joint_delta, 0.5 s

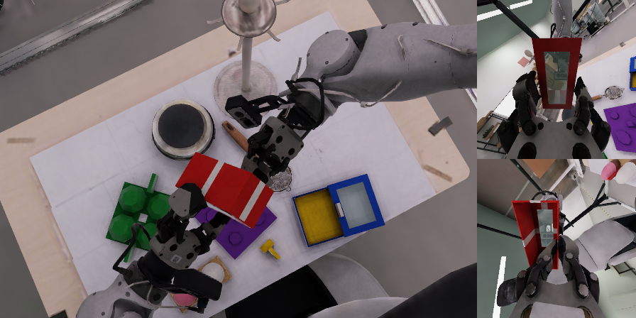R joints -2 -54 -40 -76 99 -4 68, 311 -33 279, -36 92 -15, -57 -34 -75, 2. L joints 64 -39 -19 -100 98 22 36, 303 26 300, 37 -92 15, -57 -35 -74, 70. Camera 230 20 1024, 16 -8 -98, -46 -89 0

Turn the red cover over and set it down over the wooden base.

R500500500500499500500498 L498498501505501498505459
